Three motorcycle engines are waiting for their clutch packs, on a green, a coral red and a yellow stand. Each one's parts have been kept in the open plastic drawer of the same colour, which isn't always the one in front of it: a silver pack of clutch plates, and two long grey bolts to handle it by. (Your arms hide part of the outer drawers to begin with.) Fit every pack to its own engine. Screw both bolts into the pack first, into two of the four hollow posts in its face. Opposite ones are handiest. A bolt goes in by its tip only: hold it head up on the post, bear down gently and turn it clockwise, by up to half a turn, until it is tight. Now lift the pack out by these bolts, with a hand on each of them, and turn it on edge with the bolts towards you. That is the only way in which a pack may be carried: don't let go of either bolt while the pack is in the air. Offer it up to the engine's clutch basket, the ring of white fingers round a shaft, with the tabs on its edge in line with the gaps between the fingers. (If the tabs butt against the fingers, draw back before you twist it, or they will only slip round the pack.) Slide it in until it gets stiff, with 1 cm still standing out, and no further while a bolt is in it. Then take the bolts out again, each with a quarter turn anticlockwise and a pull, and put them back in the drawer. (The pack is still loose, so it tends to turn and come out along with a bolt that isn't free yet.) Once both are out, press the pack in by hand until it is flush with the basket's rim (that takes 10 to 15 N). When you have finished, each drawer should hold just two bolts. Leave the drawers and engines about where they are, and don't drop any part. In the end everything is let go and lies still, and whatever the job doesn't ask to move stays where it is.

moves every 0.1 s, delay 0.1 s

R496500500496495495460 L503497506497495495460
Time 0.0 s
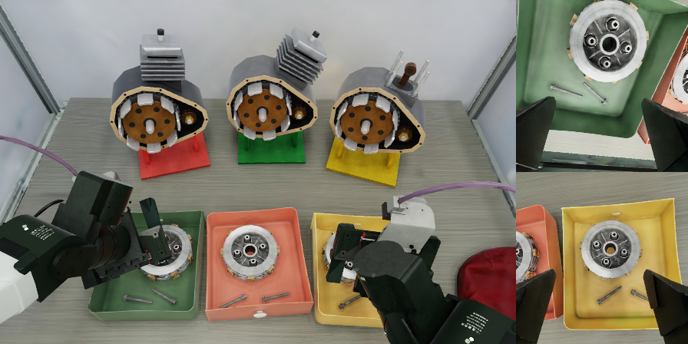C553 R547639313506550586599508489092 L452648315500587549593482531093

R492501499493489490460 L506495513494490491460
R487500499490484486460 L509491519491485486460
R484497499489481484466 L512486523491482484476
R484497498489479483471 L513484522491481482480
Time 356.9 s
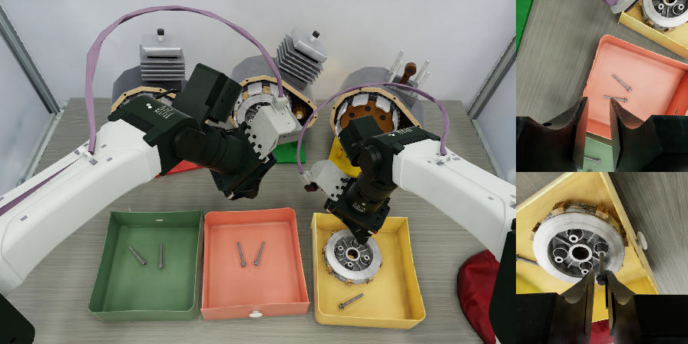C553 R552659331488599511559498581009 L501629340558576529541503409023

R502505501500532501492
R502504502500532501492
R502504502500532501492
R502504502500532501492
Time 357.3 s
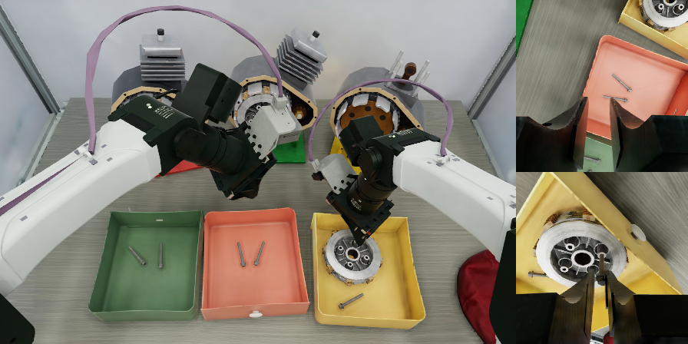C553 R552659331492599514579498561009 L501629340558576529541503409023

R503504502500532501492
R503503502500532501492
R503503502500532502492
R503503502500532501492
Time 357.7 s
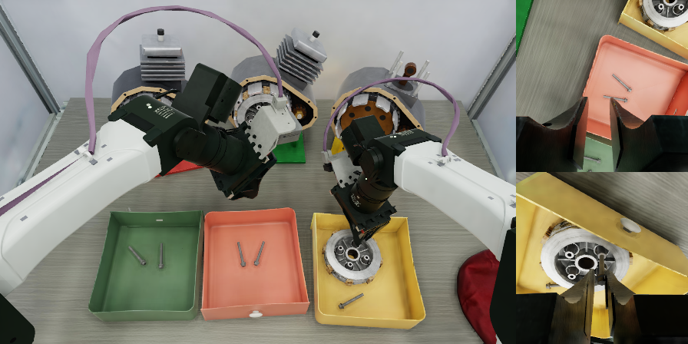C553 R552660331495599516593498537009 L501629340558576529541503409023

R503504502500532501492
R503503502500532501492
R503503502500533501492
R503503502500533501492
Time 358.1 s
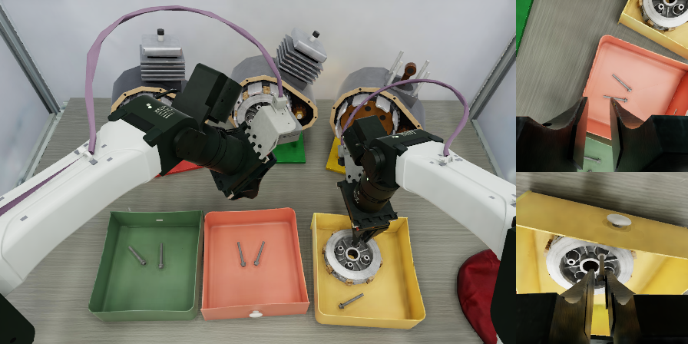C553 R552660332500599517599499510009 L501629340558576529541503409023

R503503501500533501492
R503503501500532501492
R503504501500532501492
R503504501500533501492
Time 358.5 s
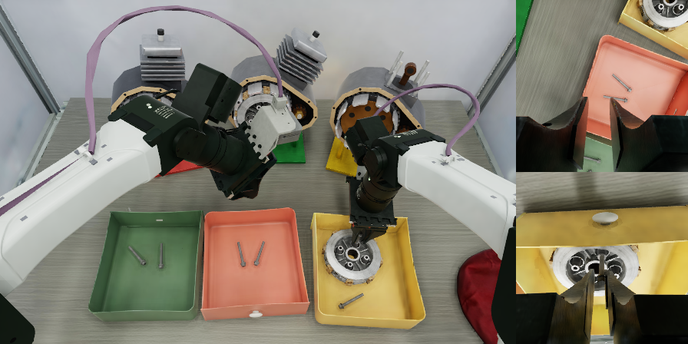C553 R552660332504599516598499482009 L501629340558576529541503409023

R503503501500533501492
R502504501500533501492
R502504500500533501492
R503503500500533501492
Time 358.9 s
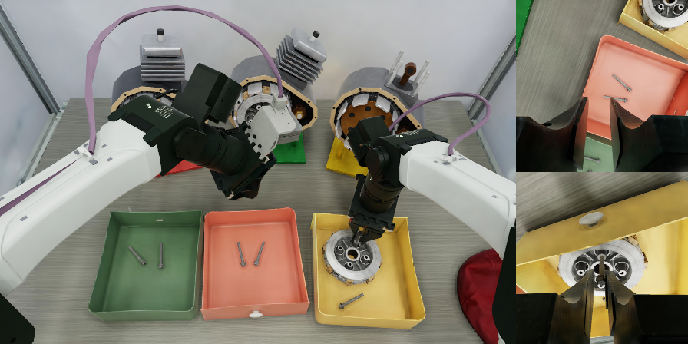C553 R552660332507599515591500459009 L501629340558576529541503409023

R503504500500533501492
R503503500500533501492
R503503500499533500492
R503503500499533500492
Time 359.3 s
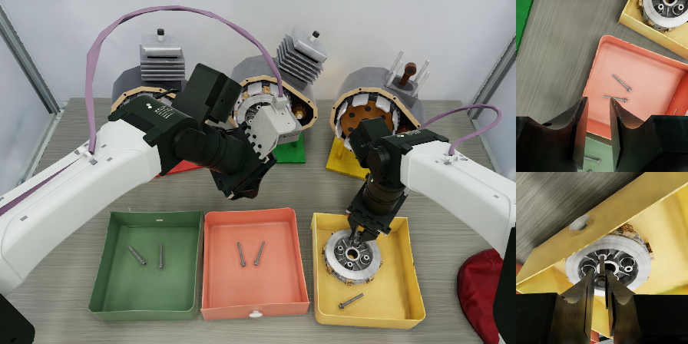C553 R552660332511599513574500433009 L501629340558576529541503409023

R503503500499534500492
R503503500499534500492
R504503500499534500492
R505503500499534500492
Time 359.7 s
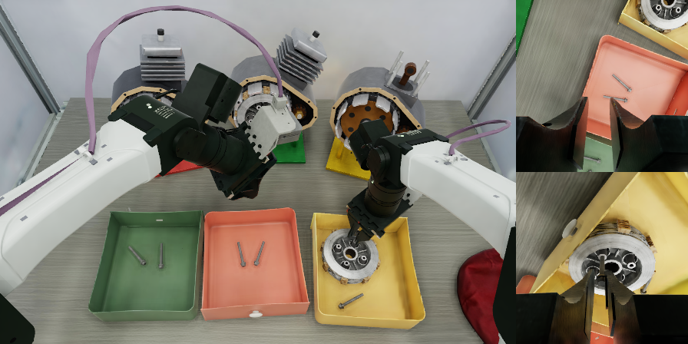C553 R552660332514599509553501415009 L501629340558576529541503409023

R505503499499534500492
R505503500499526500492
R504503500499518500493
R504503500499512500493
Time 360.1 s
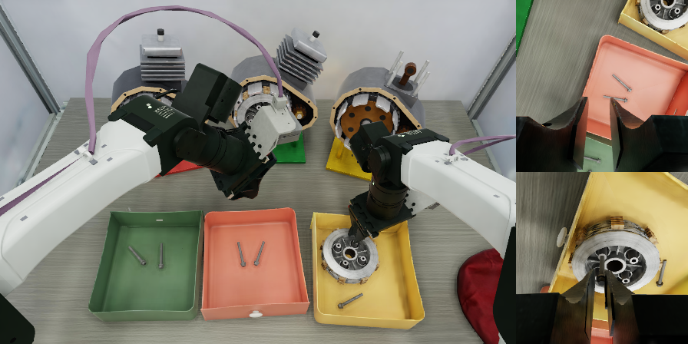C553 R553660332515599506533500406008 L501629340558576529541503409023

R504503501499508500493
R504501501499507500516
R503500501499506500516
R503500501499504499514
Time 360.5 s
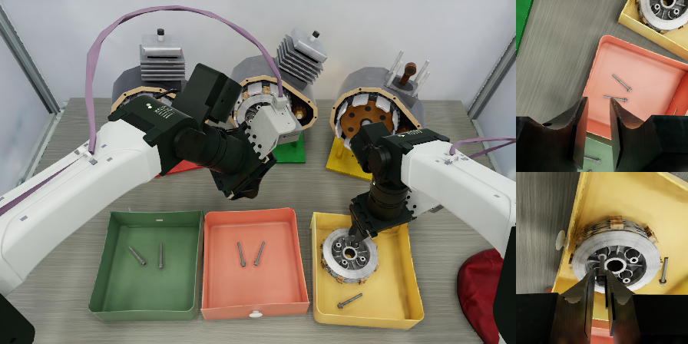C553 R553660332515599505529500404015 L501629340558576529541503409023

R503499502
R502492501
R500485500
R498476500
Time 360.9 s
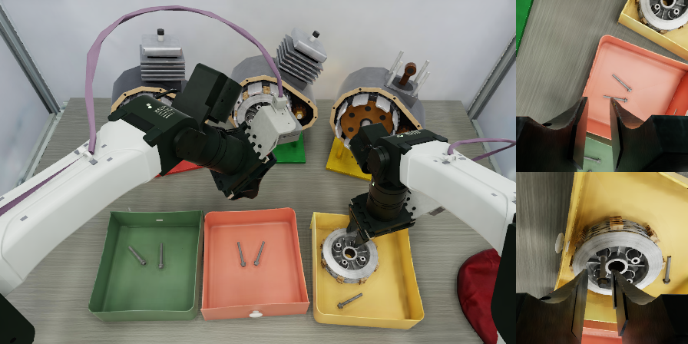C553 R553661332515599504526500403023 L501629340558576529541503409023

R498469499
R499474498
R501482495
R501488495
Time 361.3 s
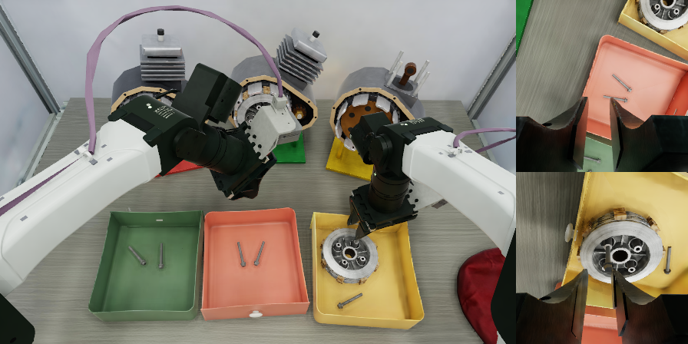C553 R552655333515599504524500403023 L501629340558576529541503409023

R501489496
R501489497
R501489498
R500490499
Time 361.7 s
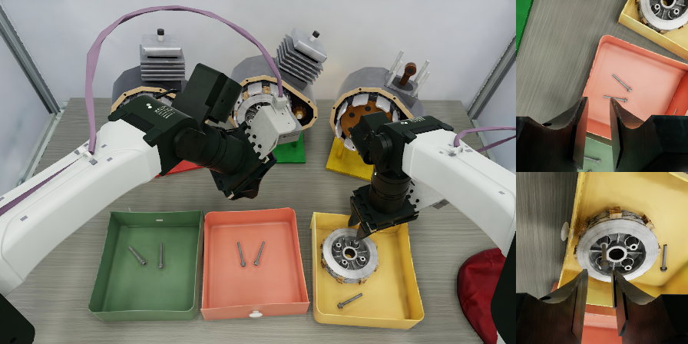C553 R552655332515599503524499403023 L501629340558576529541503409023

R500492499
R501494499
R502495500
R502496501
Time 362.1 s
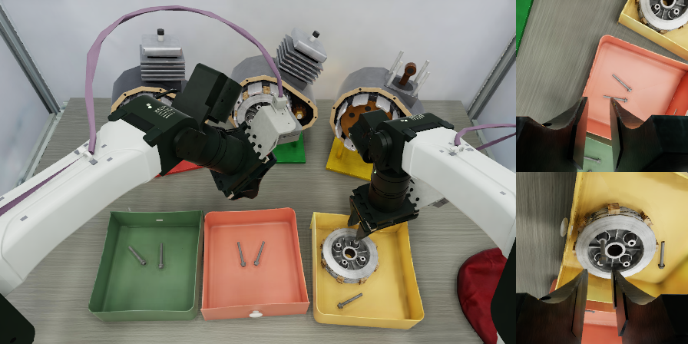C553 R552654332515599502525499403023 L501629340558576529541503409023

R502498501
R502500501
R502501501
R501501501
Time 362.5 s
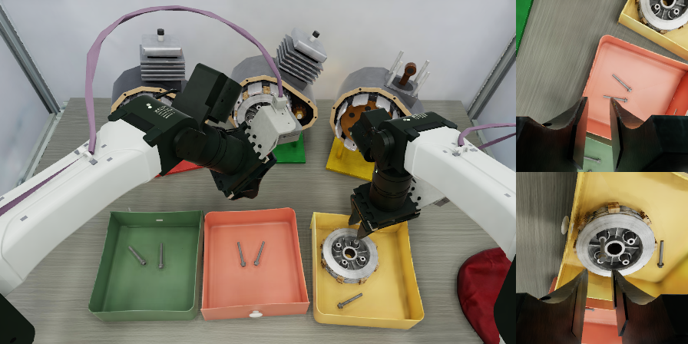C553 R552653332516599503525499403023 L501629340558576529541503409023

hold
hold
hold
R511497500502496500508 L511506492499501502495
R522493499504492499508 L522512484497503503495
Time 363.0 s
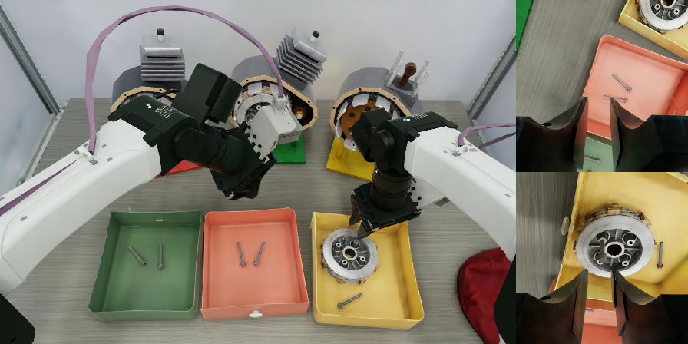C553 R552653332516599504527499404025 L501629340558576529541503409022

R532489498506489498506 L531517477496504505500
R530492498505491498500 L529517478496504504500
R532493500505490497500 L529518478496503505500
R532495501505488497500 L527517479495502505500
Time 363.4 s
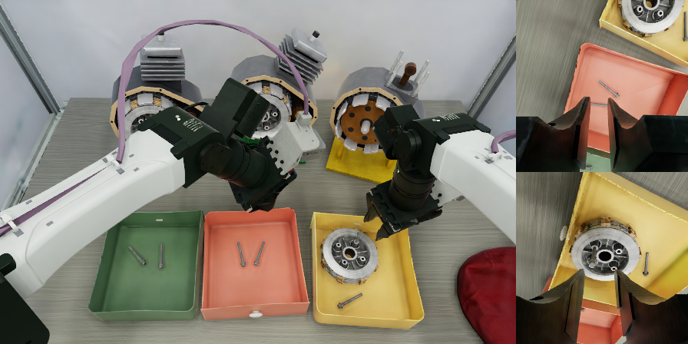C553 R560647330517598511535504406030 L510633333557579524536502407018

R537495500505486496500 L531519478495502506500
R541492502506485496500 L535522472494503507500
R541489503507484496500 L533525469493503508500
R540490504507483496500 L531525470493502509500
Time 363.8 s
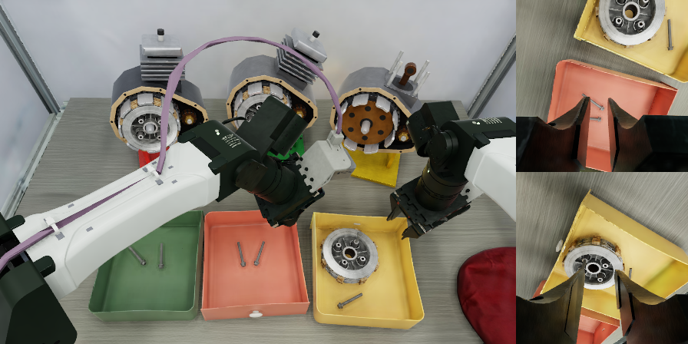C553 R570644329518597517544507411030 L520637328555581520532501405018

R539492504507483496500 L530524471493502509500
R537492504506482496500 L529525471493502509500
R534493505506482497500 L527525469493503509500
R530493506507481498500 L526526468493503509500
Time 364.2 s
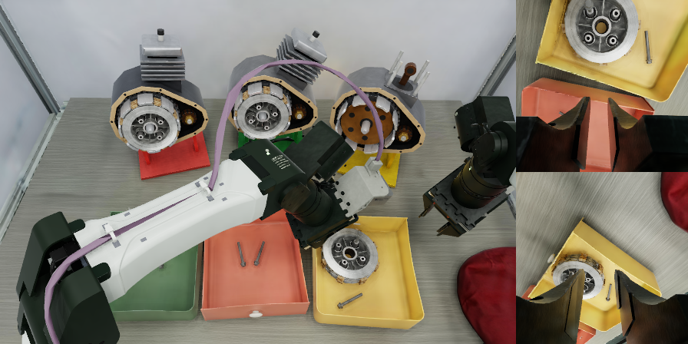C553 R583639329521594525556510418030 L532643321551585514528499404018

R527494506507481499500 L526526467493503509500
R525495506507481499500 L525526467493504509500
R521495507507480499500 L523528468493504508500
R517497507507481500500 L519527470494503508500
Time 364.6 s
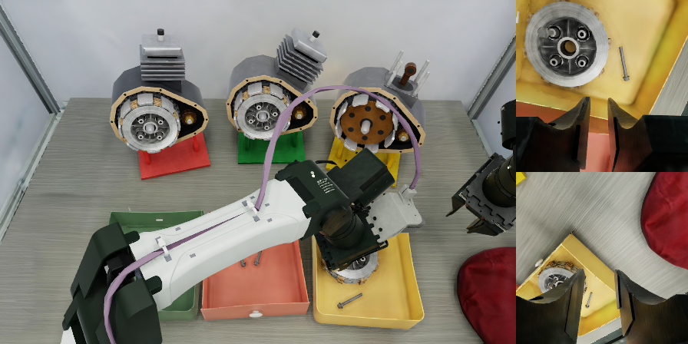C553 R594635328520592533569511428030 L544651312547588507523496403018

R513499507507482500500 L513525473495503508500
R509500508506485501500 L510520477496502507500
R504501509505489501500 L505519483497501506500
R500502510505492502500 L501518487497500505500
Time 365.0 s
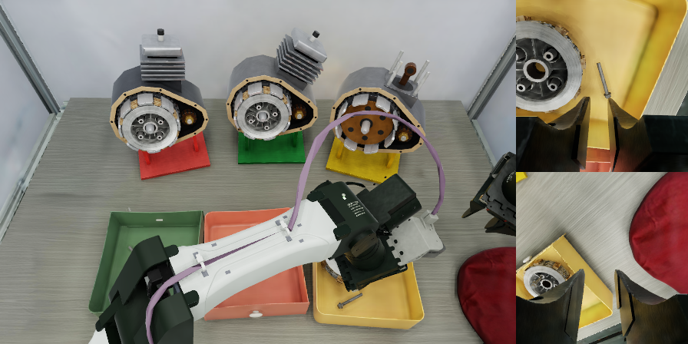C553 R598634327518591538577511437030 L549656307545589504520494402018

R498503510504495503500 L498518491497500504500
R498503509504497503500 L498517492498500504500
R499503508504498503500 L499518492498500504500
R499503509504499503500 L500520492498500504500
